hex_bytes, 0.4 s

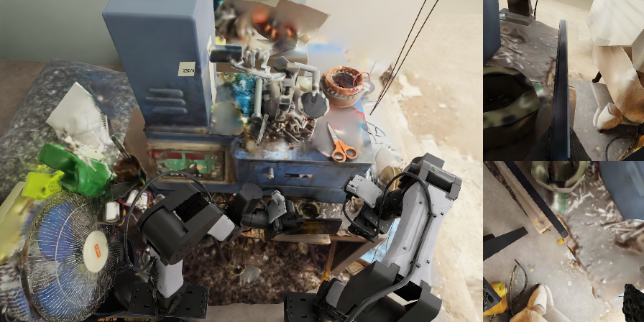R 322 696 278, -21 97 16, 62 1 79, 93. L 174 806 294, 95 30 -5, 2 -22 -98, 9. Camera 873, 2 84 54, 100 -2 0

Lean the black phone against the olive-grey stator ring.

8008008008008008000047FB7FF80280780F7FAFFF
